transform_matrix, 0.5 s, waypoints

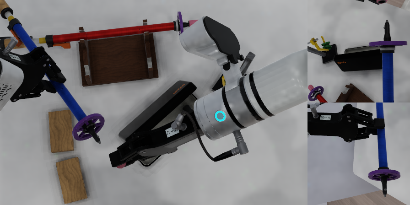R 257 48 246, -14 83 -54, 3 -54 -84, 15. L 399 138 202, 0 -50 -86, -50 75 -43, 15. Camera 152 22 924, 25 -4 -97, -16 -99 0
right matrix: 0.990 0.032 -0.136 0.257 0.131 -0.540 0.831 0.048 -0.047 -0.841 -0.539 0.246; gripper: 0.015
left matrix: -0.864 -0.503 -0.002 0.399 -0.434 0.748 -0.502 0.138 0.254 -0.433 -0.865 0.202; gripper: 0.015

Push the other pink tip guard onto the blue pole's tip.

right matrix: 0.991 -0.009 -0.134 0.268 0.110 -0.508 0.854 0.060 -0.076 -0.861 -0.503 0.242; gripper: 0.000
left matrix: -0.864 -0.504 -0.001 0.399 -0.435 0.747 -0.502 0.138 0.254 -0.433 -0.865 0.202; gripper: 0.000
